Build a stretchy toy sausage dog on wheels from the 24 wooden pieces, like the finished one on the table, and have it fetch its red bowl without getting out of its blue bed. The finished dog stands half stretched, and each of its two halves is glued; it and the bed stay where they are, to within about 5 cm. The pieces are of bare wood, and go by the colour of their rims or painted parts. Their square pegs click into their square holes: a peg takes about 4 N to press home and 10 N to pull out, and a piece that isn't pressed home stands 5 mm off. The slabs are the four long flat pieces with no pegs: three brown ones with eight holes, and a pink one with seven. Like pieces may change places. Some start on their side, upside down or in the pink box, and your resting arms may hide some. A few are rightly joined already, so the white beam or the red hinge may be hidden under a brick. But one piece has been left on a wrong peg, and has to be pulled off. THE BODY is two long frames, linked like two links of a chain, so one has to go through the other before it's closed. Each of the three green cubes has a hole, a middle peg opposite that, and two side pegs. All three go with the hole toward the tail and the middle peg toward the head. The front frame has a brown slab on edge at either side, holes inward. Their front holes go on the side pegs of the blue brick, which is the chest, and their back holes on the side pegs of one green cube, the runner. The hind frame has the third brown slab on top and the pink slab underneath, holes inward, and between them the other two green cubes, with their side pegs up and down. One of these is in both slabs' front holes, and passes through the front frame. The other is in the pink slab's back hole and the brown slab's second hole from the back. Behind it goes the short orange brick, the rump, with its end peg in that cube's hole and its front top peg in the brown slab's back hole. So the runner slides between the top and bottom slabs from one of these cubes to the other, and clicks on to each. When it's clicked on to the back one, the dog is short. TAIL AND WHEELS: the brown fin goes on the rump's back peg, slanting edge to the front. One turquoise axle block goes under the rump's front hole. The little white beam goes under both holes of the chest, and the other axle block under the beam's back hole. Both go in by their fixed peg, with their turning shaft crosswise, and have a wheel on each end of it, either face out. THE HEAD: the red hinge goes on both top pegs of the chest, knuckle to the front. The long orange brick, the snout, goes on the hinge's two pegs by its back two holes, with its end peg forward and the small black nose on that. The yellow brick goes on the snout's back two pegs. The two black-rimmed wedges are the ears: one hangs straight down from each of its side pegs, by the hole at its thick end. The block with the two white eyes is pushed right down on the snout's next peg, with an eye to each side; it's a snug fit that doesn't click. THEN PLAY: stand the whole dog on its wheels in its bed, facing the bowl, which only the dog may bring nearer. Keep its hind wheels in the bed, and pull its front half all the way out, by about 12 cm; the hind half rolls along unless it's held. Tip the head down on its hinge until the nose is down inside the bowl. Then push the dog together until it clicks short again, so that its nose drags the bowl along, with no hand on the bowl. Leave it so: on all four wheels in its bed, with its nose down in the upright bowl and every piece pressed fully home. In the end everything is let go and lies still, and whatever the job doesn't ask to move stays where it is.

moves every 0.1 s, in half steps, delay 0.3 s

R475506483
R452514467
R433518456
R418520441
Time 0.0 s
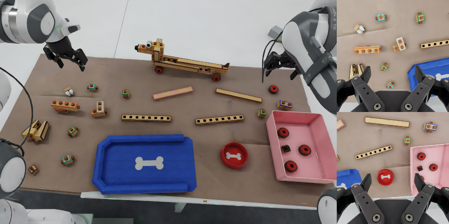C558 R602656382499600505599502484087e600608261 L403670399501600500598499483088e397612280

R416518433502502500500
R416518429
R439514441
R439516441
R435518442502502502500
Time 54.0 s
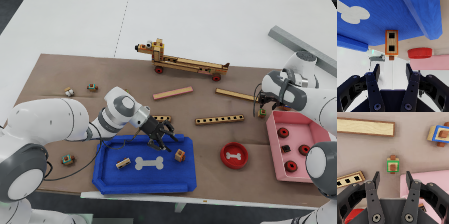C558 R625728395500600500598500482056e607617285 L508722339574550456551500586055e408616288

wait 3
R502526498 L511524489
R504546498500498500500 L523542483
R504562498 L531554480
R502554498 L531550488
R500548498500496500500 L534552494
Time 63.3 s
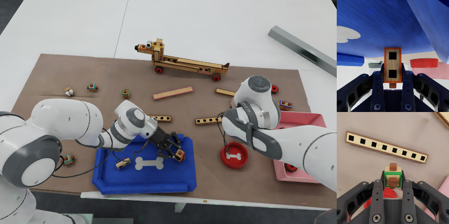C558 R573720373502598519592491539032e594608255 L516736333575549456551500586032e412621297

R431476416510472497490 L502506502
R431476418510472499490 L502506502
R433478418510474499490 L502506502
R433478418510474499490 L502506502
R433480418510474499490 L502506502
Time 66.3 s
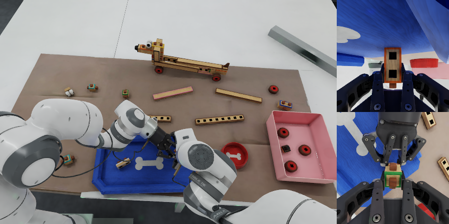C558 R514722332489593535552475582032e592609233 L516736333575549456551500586032e412621297

R514500501 L502504502
R510496499 L502504502
R506494498 L502504502
R506492498 L502504502
R504492498 L502504502
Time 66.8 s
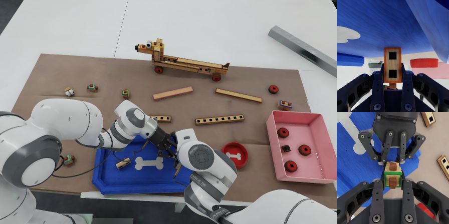C558 R516723332490593536552474581032e591609233 L516736333575549456551500586032e412621297

R506492500 L502504502
R504494498 L502504502
R504496498 L502504502
L502504502
L502504502
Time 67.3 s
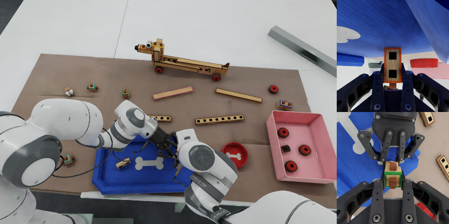C558 R516723332491593537552473581032e591609232 L516736333575549456551500586032e412621297

L502504502
L502504502
L502504502
L502504502
L502504502
L502504502
L502504502
L502504502
L502504502
R492500500 L502504502
R488500503 L502504502
R490500503 L502504502
R490500503 L502504502
R490502505 L502504502
R490506505 L502504502
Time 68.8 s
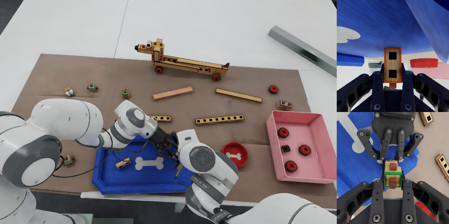C558 R517722332491592537552473581032e592609230 L516736333575549456551500586032e412621297

R492510504 L502504502
R492512506 L502504502
R494514508 L502504502
R494516508 L502504502
R494518508 L502504502
R495520510 L502504502
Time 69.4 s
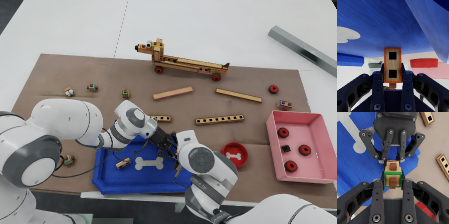C558 R516722331491592537552472581032e592609230 L516736333575549456551500586032e412621297

R497520510 L502504502
R497520510 L502504502
R495518510 L502504502
R495516510 L502504502
R495516510 L502504502
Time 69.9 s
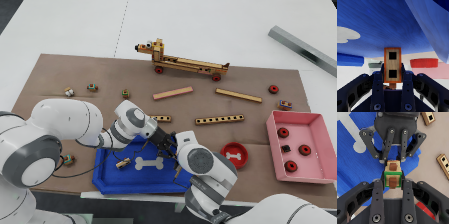C558 R516723331492592537552472581032e591609231 L516736333575549456551500586032e412621297

R495514512 L502504502
R495514512 L502504502
R495514510 L502504502
R496510506 L502504502
R496506502 L502504502
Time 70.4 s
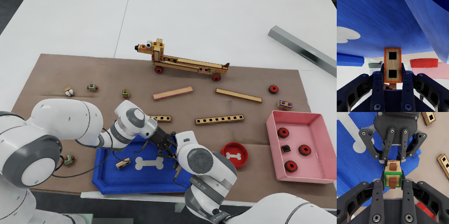C558 R516724331492592537552472581032e591609231 L516736333575549456551500586032e412621297

R498504500 L504504502
R498504500 L504504502
R498504500 L504504502
R498504500 L504504502
R498504500 L504504502
R498504500 L504504502
R498504500 L504504502
R498504500 L504504502
R498504500 L504504502
R498504500 L504504502
R498504500 L504504502
R500504504 L504504502
R505504510 L504504502
R507504514 L504504502
R509504520 L504504502
R505506520 L502504502
R501508520 L502504500
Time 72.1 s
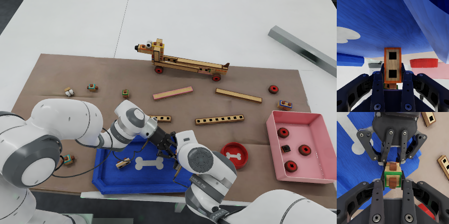C558 R516725332491592537552473581032e590609233 L516736333575549456551500586032e412621297

R497508520 L502504500
R493508520 L502504498
R495508516 L502504498
R497508514 L504504496
R499508512 L504504494
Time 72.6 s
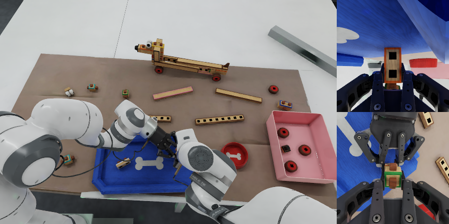C558 R516725334490592538552472581032e590609234 L516736334575549456550500587032e412621297

R499508512 L504504492
R499508512 L504504492
R499508512 L504504492
R499508512 L504504492
R499508510 L504504492
R499508510 L504504492
R499508510 L504504492
R498506508486502499490 L504504492
R498502506474502496490 L504504492
R498504508464502494490 L504504492
R498506508455500493490 L504504492
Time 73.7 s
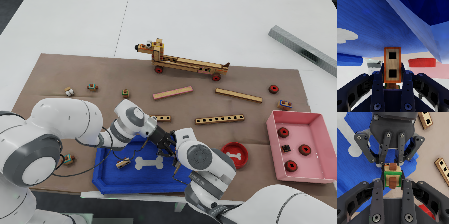C558 R515725335491592538552472581032e589609236 L516736335576549457550500587032e412621297

R498506508458498494490 L504504492
R498508506462498496490 L503504490
R496508506468498498490 L503504490
R496508504470498500490 L501504490
R496510504472498500490 L501504490
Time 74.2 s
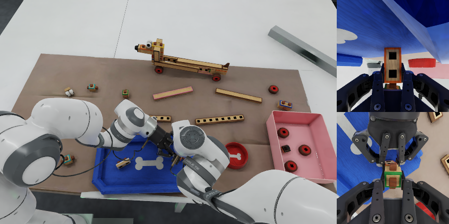C558 R515724336497597523552482584032e589608243 L516736335576549457550500587032e412621297

R496510504472498502490 L501504490
R496510504472498502490 L501504490
R498510504474498502490 L501504490
R498512504476498501490 L501504490
R498512504476498503490 L501504490
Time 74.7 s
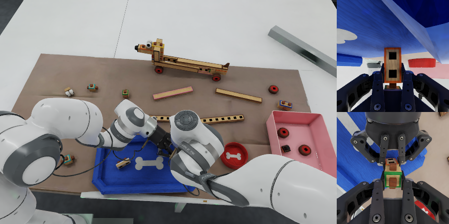C558 R515724336501599511552490585032e587608249 L516736335576549457550500587032e412621297

R498512504480496503490 L501504490
R498514504484496505490 L501504490
R498514504488496505490 L501504490
R498514502490498507490 L501504490
R498512502492498506490 L501504490
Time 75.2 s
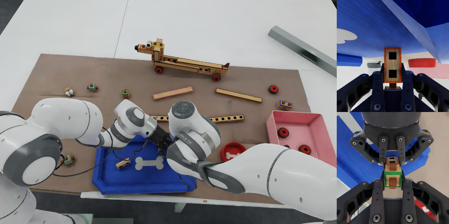C558 R515724336503600501552498585032e586609255 L516736335576549457550500587032e412621297

R498514502492498506490 L501504490
R498512502492498506490 L501504490
R498512502492498506490 L501504490
R502512500486498505490 L501504490
R504510498482500501490 L501504490
R506516496480500501490 L501504490
R508522494478500501490 L501504490
R508524492480500501490 L501504490
R509530489484498503490 L501504490
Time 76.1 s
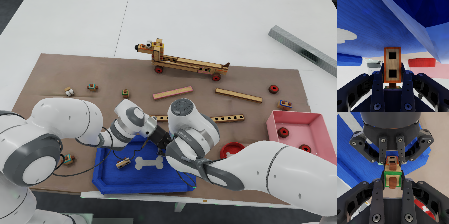C558 R515724336504600499552499585032e586609257 L516736335576549457550500587032e412621297

R511534485488498503490 L501504490
R511536485492498504490 L501504490
R513538483496498506490 L501504490
R515542481502498506490 L501504490
R515544479506498508490 L501504490
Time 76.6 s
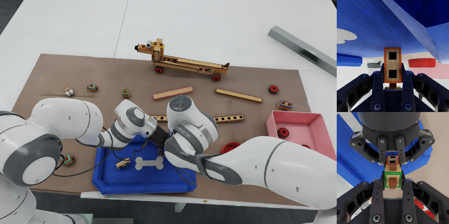C558 R515724336505600495553502585032e586609259 L517736335576549457550500587032e412621297

R500500500500500500490 L501504490
R500500500500500500490 L501504490
L501504490
L501504490
R504506496498500502490 L501504490
R506512494500500504490 L501504490
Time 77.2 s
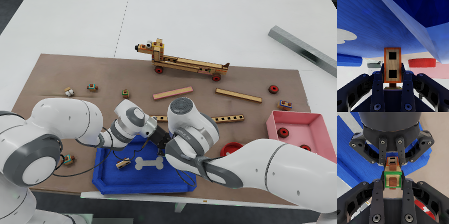C558 R515725336504600498553500585032e586609258 L517736335576549457550499587032e412621297

R508516492 L501504490
R509522489496500504490 L501504490
R511526487490500503490 L501504490
R511530485494500502490 L501504490
R513534483496500504490 L501504490
R515536481500500504490 L501504490
R515538481504500506490 L501504490
R500500500500500500490 L501504490
L501504490
L501504490
L501504490
R502508498494500494490 L501504490
R504514494489500491490 L501504490
R506520492487500487490 L501504490
R509528489477500491490 L501504490
R513534487470500498490 L501504490
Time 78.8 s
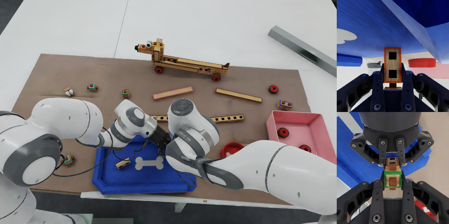C558 R515725336504600499553499585032e586609257 L517736335576549457550499587032e412621297

R513536487472500502490 L501504490
R515536485481500511490 L501504490
R517536483491498521490 L501504490
R517536481503498520490 L501504490
R519536479515498515490 L501504490
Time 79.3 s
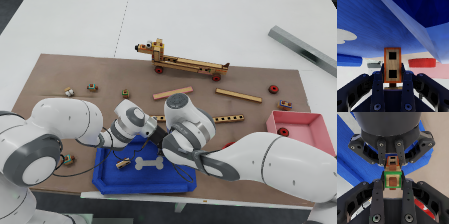C558 R515725337506599492554504584032e585610262 L517736335576549457550499587032e412621297

R521536477519498513490 L501504490
R523534477519498513490 L501504490
R523534475518498505490 L501504490
R524534473520500497490 L501504490
R522534473509500485490 L501504490
